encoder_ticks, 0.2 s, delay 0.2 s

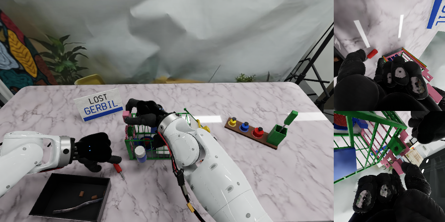R joints -70 -89 61 -72 -45 -10 7, 534 125 193, -4 97 -26, -100 -4 -3, 20, tips 2 -132 195, -4 -168 192, 4 -124 128, 12 -119 122, 28 -129 114. L joints 71 -40 -52 -85 105 -38 24, 438 203 60, 1 1 -100, 62 -79 0, 41, tips -33 130 188, -32 180 187, -11 135 117, 3 131 110, 8 131 91. Camera 160 -9 615, 69 1 -73, 2 -100 1
1255,1038,2747,1229,1537,1935,2125,20,2,-132,195,-4,-168,192,4,-124,128,12,-119,122,28,-129,114,2857,1588,1460,1086,3244,1619,2316,41,-33,130,188,-32,180,187,-11,135,117,3,131,110,8,131,91

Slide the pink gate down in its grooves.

1255,1035,2746,1239,1536,1930,2119,3,2,-133,194,-4,-169,193,4,-124,127,12,-119,122,28,-129,114,2857,1588,1460,1086,3244,1619,2316,40,-34,129,188,-33,181,187,-11,135,117,3,131,110,8,131,91
